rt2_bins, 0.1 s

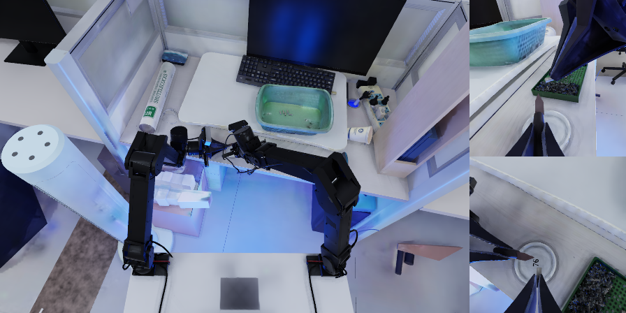R 416 -2 27, 65 25 -72, 37 -93 1, 4. L 435 56 -8, 14 -99 -9, -99 -13 -7, 11. Camera -134 29 873, 51 -2 -86, 0 -100 2

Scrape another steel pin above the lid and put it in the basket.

0 128 129 128 128 128 129 255 128 128 128 128 128 128 255
